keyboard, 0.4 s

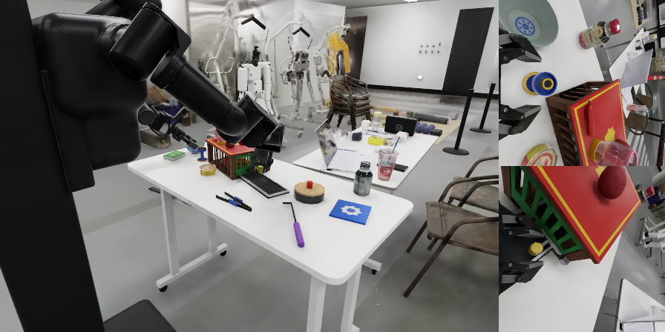R 49 490 1248, -4 73 68, 98 17 -12, 40. L -278 455 1484, 74 64 19, 25 1 -97, 70. Camera 542, 0 36 93, 100 0 0

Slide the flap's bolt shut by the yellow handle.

R> a1 f3 w2 x40
